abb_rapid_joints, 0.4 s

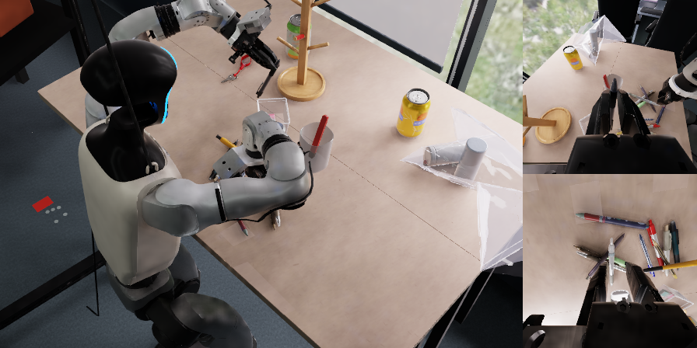R joints -100 -45 89 -6 1 -17 72, 239 -29 78, -2 4 -100, 5 100 4, 24. L joints -101 68 -74 24 -73 33 -52, 378 99 243, 38 -77 -51, -89 -45 1, 9. Camera -222 -687 1069, 37 52 -77, 81 -58 0
T_ROB_R: MoveAbsJ [-99.6,-45.4,89.1,-6.1,0.6,-17.4,72.1], vmax, fine, tool0;
T_ROB_R: g_MoveTo 24.3;
T_ROB_L: MoveAbsJ [-100.7,67.7,-74.3,24.4,-72.8,32.6,-51.8], vmax, fine, tool0;
T_ROB_L: g_MoveTo 8.6;

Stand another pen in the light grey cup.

T_ROB_R: MoveAbsJ [-99.7,-44.3,90.3,-7.0,-1.4,-16.3,72.7], vmax, fine, tool0;
T_ROB_R: g_MoveTo 25.3;
T_ROB_L: g_MoveTo 0.0;
